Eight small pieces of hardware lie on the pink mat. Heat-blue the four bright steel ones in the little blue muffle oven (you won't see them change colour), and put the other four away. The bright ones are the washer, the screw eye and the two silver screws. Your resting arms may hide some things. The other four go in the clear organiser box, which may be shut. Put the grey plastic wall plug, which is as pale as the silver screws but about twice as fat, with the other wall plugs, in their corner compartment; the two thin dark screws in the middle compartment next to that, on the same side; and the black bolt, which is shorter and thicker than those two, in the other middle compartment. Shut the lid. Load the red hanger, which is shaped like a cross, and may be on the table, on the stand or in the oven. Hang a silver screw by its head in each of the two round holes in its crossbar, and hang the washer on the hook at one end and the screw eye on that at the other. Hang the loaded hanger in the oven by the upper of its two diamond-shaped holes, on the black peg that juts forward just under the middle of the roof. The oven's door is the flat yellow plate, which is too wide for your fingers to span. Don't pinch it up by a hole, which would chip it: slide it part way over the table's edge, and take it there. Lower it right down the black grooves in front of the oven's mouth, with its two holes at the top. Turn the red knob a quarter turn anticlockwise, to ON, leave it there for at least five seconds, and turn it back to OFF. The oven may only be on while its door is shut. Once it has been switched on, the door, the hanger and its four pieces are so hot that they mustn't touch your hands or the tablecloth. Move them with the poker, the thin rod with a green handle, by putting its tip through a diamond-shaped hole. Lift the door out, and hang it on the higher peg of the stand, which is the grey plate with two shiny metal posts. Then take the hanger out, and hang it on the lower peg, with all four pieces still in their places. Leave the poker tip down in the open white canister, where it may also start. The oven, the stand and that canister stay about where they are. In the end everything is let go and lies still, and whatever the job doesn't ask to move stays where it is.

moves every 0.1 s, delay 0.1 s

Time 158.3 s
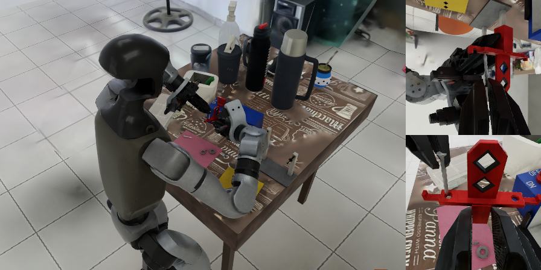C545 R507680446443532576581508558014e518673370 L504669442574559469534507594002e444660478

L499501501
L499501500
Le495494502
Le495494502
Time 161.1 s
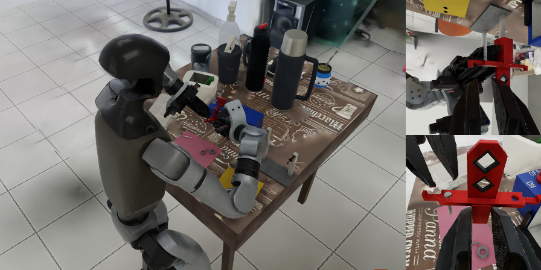C545 R507680446443532576581508558014e518673370 L504672442574559469533507594010e442661478

hold
L497495501
L493490502
L490486503
L492489501
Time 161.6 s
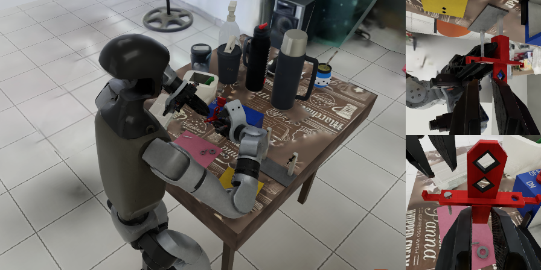C545 R507680446443532576581508558014e518673370 L502670443575560470533506594010e441659479

R497505498504498499490 L492493502499501501500
R493509496509497498490 L491497503499501503500
R493508497508497498490 L493499503499500503500
R492506497507496498490 L495504503499500504500e493493501
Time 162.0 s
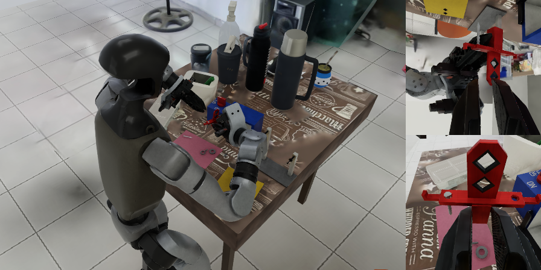C545 R507682445443529577581504559014e517675368 L500668445574561470533506594010e438656479

R492507497507496498490 L496510504500500505500e494495500
R491510496507496498490 L497514506501500506500
R491509496508496497490 L497515506501500507500
R490509496508496497490 L496517507501500508500
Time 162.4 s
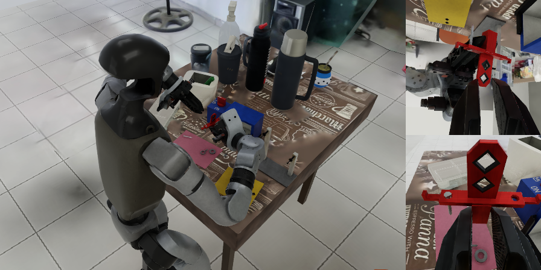C545 R505684444441524577579496561014e514678367 L498671446570565470534507594010e436655479

R491507497506496498490 L497514505501500506500
R492507497505496498490 L497513505501500505500
R492507497504496498490 L496514506501499506500e495496500
R491509496505496498490 L495516507501499507500e495494500
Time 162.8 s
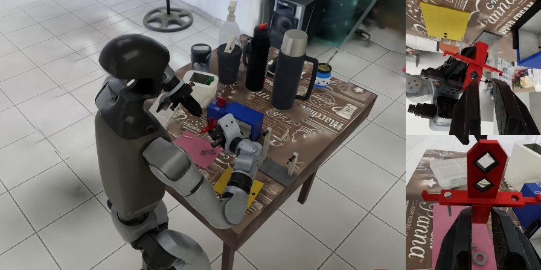C545 R503686444440521577577489563014e512680366 L497676447565571472534507594010e437656479

R490509496505496497490 L495516508502499507500
R490509496505496497490 L496515505501500507500
R490508496504496497490 L495516507502500507500
R492506496503497499490 L497512505501500505500
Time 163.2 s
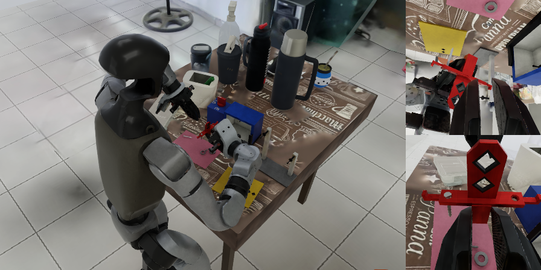C545 R502689443438519576574482565014e510682366 L495682450559577474533507594010e436655479

R492506497503497499490 L497512506502499505500e497494500
R491506497503497499490 L496513506502499506500e497492501
R491507497502496498490 L496515507502499507500
R491507496502496498490 L495516506501500507500
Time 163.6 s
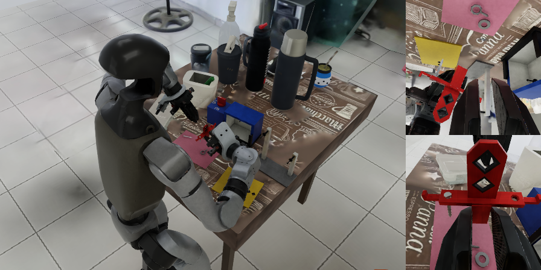C545 R500690442437518575572477566014e509683366 L494686452553581477532506595010e436654479

R491507496502496499490 L495515508502499507500
R491506496503496499490 L495515508502499507500
R491506497502497499490 L494516508502499507505e500494501
R492505497502497499490 L495515509503499507505e500491501
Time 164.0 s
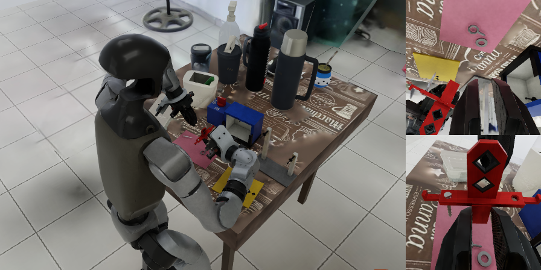C545 R499692441435518574569473567014e508683366 L492692454546586478532507595011e437654479

R492505498501497500490 L495515509503499507500
R492504498501497500490 L495516506502500507500
R492504497501497500490 L495515508503499507500
R492504497501497500490 L495512508503499506500
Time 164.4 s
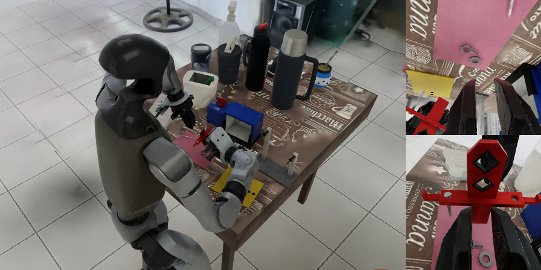C545 R498693441435519573567470568014e507684366 L490697457539590482531506595015e438653480

R493503498 L495511508503499506500e503493501
R494503499 L495510508503499506500e503491501
R494502499 L495511507502499506500
R494502499 L495512506501499506500
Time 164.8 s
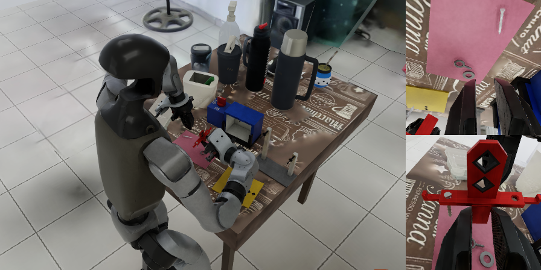C545 R498693440434519573566469568014e507684366 L489701460532594486530503595015e439651480

R494501499 L497509506502499505500
R494501499 L496507506502499504500
R494501499 L497505505502499503500e502493500
R494501499 L498505505502500503500e502491501
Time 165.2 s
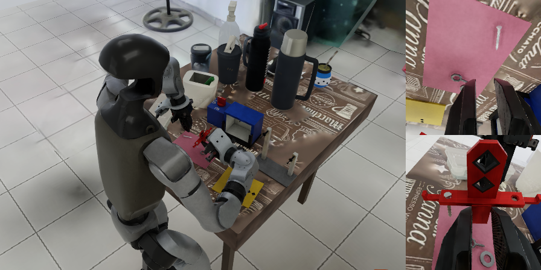C545 R498694440434519573566469568014e507684366 L487704461526596488529503596015e441652480

R494501499 L498505504501499503500
R496500499 L496507503500499503500
R497500499 L498505503500499502500
R498499499 L499504503501500502500
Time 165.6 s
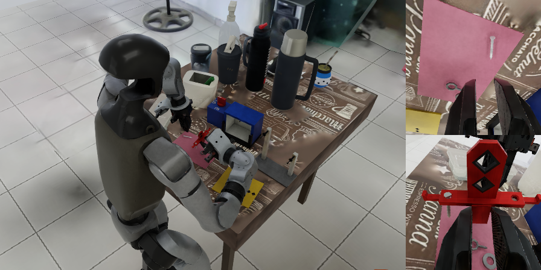C545 R497694440433518572566470569014e507684366 L486706463523597491529502596015e441650480

L498504503501500502500
L497504504501500503500
L498503504501499502500e503493500
L499503503e502492500
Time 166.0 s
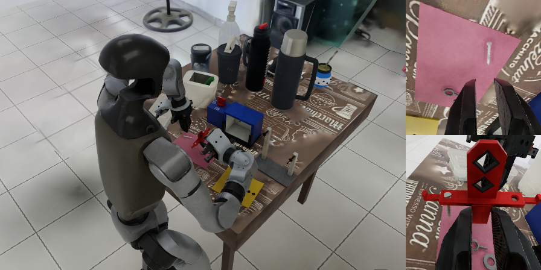C545 R497694440433518572566470569014e507684366 L486707464520598492529502596015e442650480

L499503502500499502500
L497504501500499503500
L498503503
L498503503501499502500
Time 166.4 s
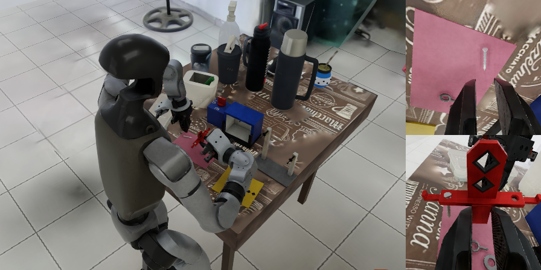C545 R497694440433518572566470569014e507684366 L485708465518598494528501596015e443648480

L498503503
L498502502
Le501496500
Le501495500
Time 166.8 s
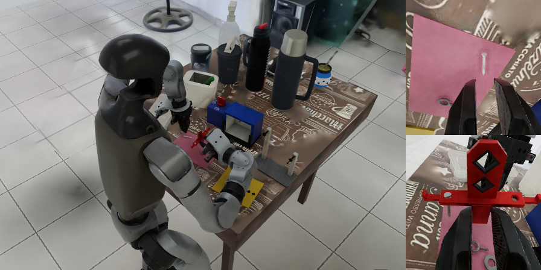C545 R497694440433518572566470569014e507684366 L484709466516599495528501596015e443649480

hold
hold
hold
hold
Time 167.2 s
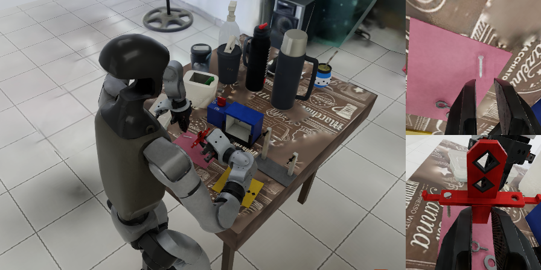C545 R497694440433518572566470569014e507684366 L484709466516599496528500596015e443648480

hold
hold
hold
L501505499
L501510498500499501500
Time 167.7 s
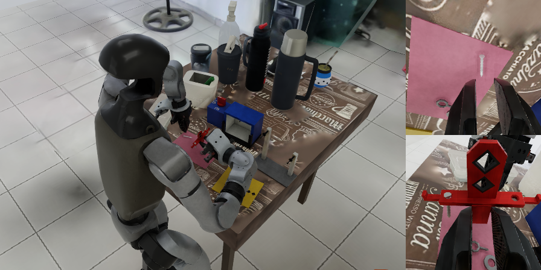C545 R497694440433518572566470569014e507684366 L484709466516599495527500596015e443648480

L501514498
L500512500
L500511501
L500511502
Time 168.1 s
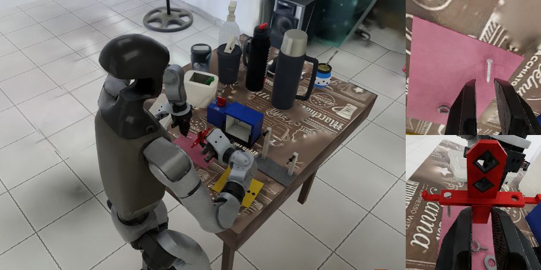C545 R497694440433518572566470569014e507684366 L484713464515599494527502596015e444650480

L500508501
L500507501
L500508501
L500507501
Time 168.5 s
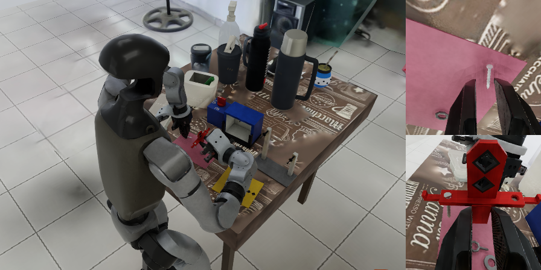C545 R497694440433518572566470569014e507684366 L485715465516599494527501596015e444651480

L500504502
L499503501501500500485
L499502500501500500485
L499502501
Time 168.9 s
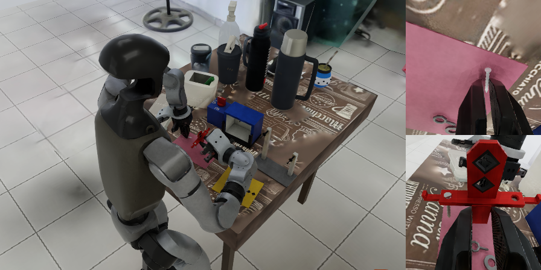C545 R497694440433518572566470569014e507684366 L485716465516599495527501596003e445652479

L498502501
L498502500
L498502500
L499494500
L498485500
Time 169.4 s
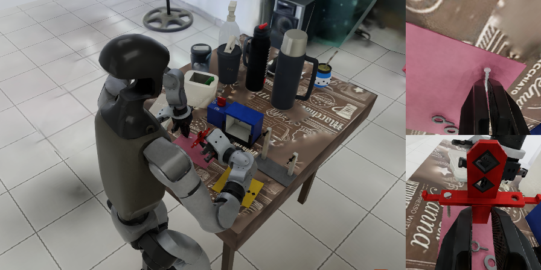C545 R497694440433518572566470569014e507684366 L485716465516599495526500596001e444651480

L498482499
L498484499
L499492499
L499496500
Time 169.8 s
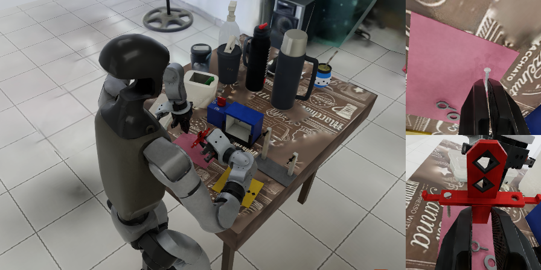C545 R497694440433518572566470569014e507684366 L485710465516599495526500596001e444649480

hold
hold
hold
hold
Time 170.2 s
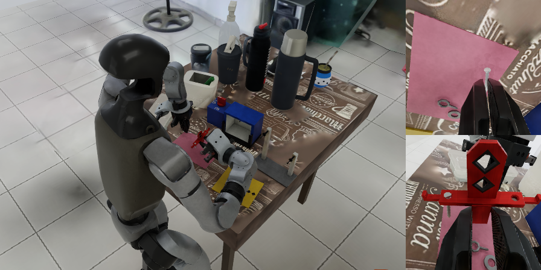C545 R497694440433518572566470569014e507684366 L485710465516599495526501596001e444648480

L504488493497498501499
L508475486493496502499
L510466479487493505499
L509464476482491508499
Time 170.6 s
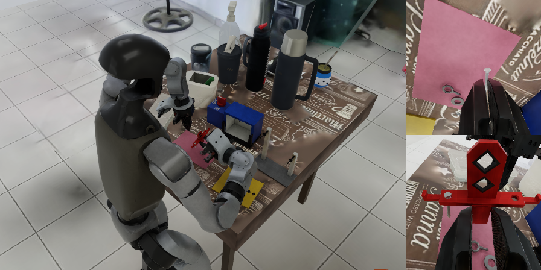C545 R497694440433518572566470569014e507684366 L487704462516598492524505597001e446645479

L507469477480489509499
L505473480480487510499
L504477483481486509499e511482494
L505479484481485509499e510482493
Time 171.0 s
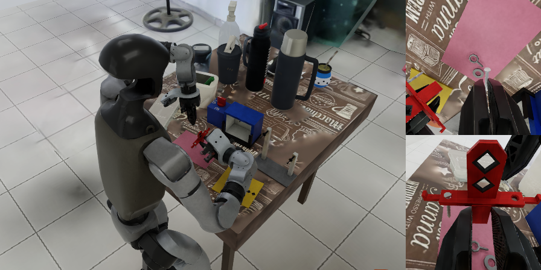C545 R497694440433518572566470569014e507684366 L491692456510596473510526596001e452639478

L504483486482484510499
L504486487483483510499
L504487488484483510499
L504487489484483510499
